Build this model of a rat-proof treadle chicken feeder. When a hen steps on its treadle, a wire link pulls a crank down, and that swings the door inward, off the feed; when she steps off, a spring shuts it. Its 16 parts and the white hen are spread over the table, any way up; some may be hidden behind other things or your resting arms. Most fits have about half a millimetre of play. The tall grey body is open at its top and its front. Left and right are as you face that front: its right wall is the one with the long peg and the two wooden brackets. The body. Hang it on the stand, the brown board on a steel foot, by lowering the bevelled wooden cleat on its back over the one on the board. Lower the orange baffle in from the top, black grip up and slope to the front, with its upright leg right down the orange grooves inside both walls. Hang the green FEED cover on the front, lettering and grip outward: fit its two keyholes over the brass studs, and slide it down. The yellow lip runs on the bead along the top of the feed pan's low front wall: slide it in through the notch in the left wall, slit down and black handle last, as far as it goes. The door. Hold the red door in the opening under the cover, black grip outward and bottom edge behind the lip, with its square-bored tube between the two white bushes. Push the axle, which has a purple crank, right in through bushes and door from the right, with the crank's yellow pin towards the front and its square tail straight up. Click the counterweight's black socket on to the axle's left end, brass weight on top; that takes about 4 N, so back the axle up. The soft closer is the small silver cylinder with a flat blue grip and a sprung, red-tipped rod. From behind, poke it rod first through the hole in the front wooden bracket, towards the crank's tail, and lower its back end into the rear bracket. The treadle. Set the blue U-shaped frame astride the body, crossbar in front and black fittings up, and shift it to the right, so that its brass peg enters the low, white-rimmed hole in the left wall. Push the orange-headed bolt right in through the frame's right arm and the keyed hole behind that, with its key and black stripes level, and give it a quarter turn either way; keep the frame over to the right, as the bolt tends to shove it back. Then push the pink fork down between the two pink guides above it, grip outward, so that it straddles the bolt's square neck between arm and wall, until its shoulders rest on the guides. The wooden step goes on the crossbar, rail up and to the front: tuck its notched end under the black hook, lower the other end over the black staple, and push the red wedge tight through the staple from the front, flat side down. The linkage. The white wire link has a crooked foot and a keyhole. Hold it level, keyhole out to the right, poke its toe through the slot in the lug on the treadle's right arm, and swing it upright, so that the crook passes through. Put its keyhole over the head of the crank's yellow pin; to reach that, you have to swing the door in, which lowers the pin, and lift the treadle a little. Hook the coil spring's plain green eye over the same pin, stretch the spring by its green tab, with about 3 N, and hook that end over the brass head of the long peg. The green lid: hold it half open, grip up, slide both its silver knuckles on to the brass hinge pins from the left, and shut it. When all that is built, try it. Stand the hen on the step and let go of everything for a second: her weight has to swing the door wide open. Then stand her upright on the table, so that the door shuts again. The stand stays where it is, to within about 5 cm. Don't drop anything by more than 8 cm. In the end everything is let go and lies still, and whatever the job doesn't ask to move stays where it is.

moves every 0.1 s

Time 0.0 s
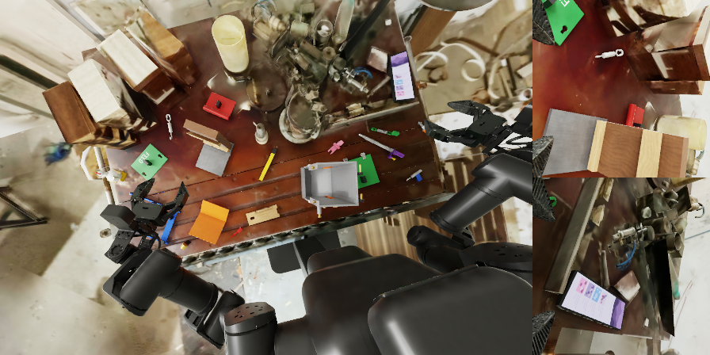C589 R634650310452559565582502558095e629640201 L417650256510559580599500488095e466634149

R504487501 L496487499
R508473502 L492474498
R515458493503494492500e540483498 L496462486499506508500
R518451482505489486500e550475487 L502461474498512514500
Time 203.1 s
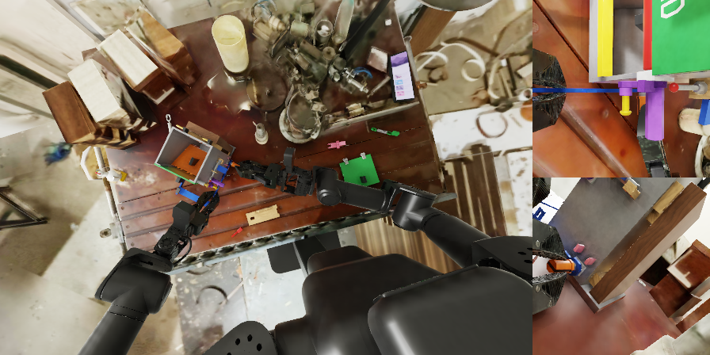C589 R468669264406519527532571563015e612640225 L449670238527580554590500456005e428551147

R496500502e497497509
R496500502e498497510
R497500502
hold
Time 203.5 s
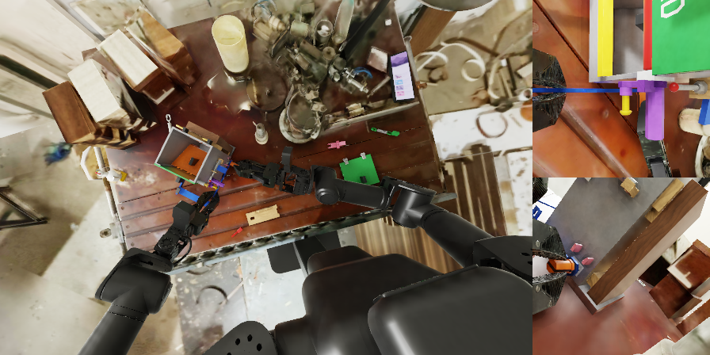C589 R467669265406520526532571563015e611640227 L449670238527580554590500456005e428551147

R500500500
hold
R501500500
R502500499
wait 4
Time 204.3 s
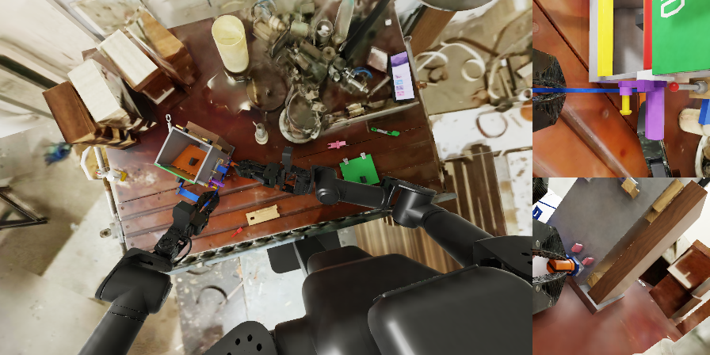C589 R467669265406519526532571563015e611640228 L449670238527580554590500456005e428551147

hold
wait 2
R500500500507500496490
R498500501515500492490
R497500502517499491490
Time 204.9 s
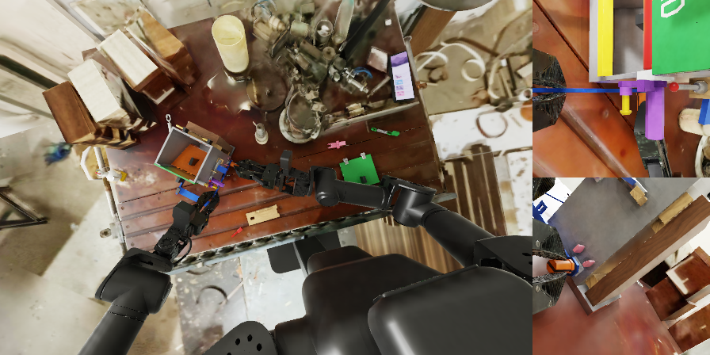C589 R467669265407522530537559572015e611639229 L449670238527580554590500456005e428551147

R496500503517499491490
R497500502518499491490
R498500501517500491490
R500500501517500491490
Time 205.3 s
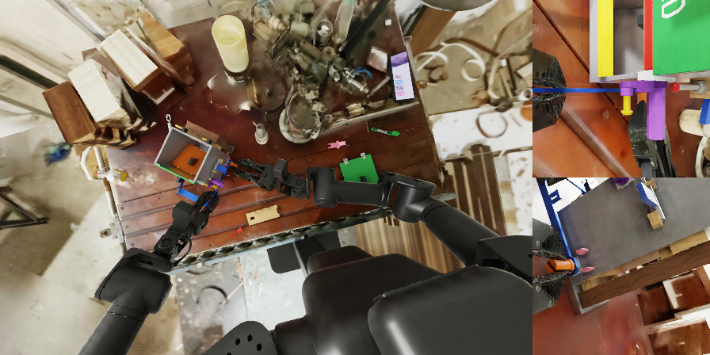C589 R466669265410525536543535584015e610638232 L449670238527580554590500456005e428551147

R500499501517499491490
R500499501518499491490
R498499502518500491490
R496500502517500491490
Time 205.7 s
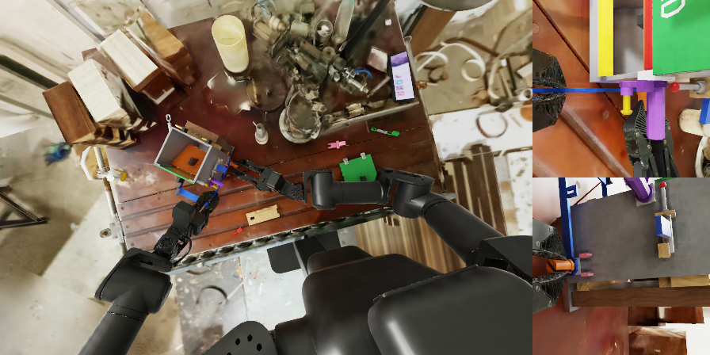C589 R466669265413526542545507589015e608637236 L449670238527580554590500456005e428551147

R497499502517500491490
R499499502518500491490
R500499501518499491490
R500499501517499491490
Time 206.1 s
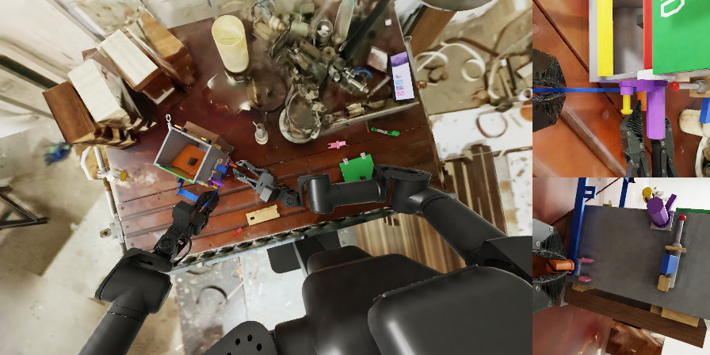C589 R466669265416526548544479587015e605635239 L449670238527580554590500456005e428551147

R499499501517500491490
R497499502518500491490
R496499503518500491490
R497499502518500490490
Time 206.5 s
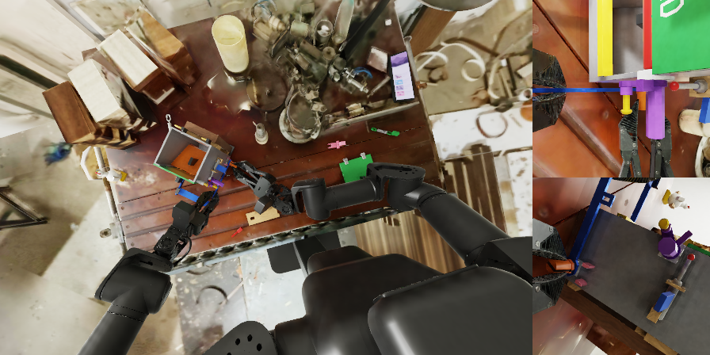C589 R466669265420523555540452578015e601634242 L449670238527580554590500456005e428551147

R498499502518500490490
R499499501517500491490
R500499501517500491490e489500498
R499499501511499495490e494501497
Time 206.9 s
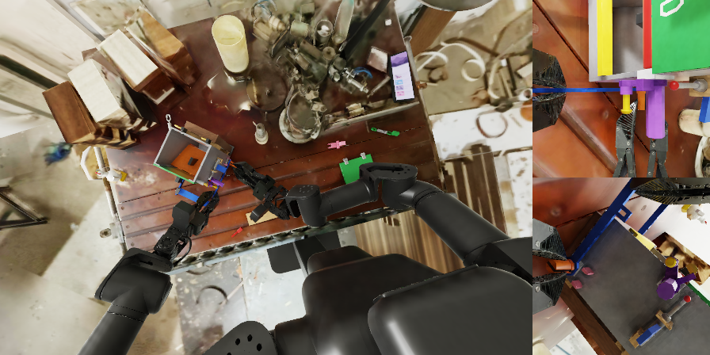C589 R466669265422519560532431564015e596633242 L449670238527580554590500456005e428551147

R499499501503500499490
R500499501
hold
R500500500
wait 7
L500502500502500499496
L500504500504500499496
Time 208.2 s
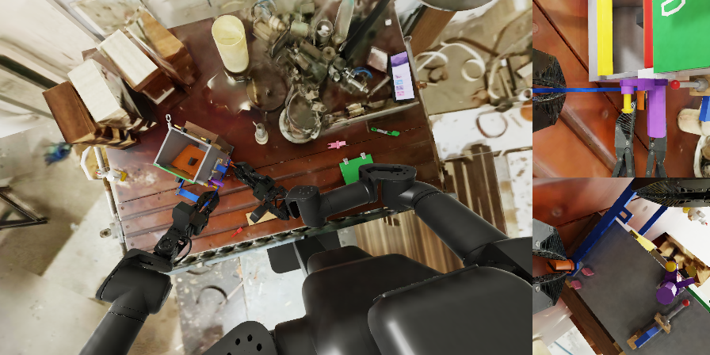C589 R466669265422518560532429563015e596633242 L449670238527578556590501456005e428552147

L500506501504499498496
L500507501504499498496
L499507501504499498496
L499507501504499498496
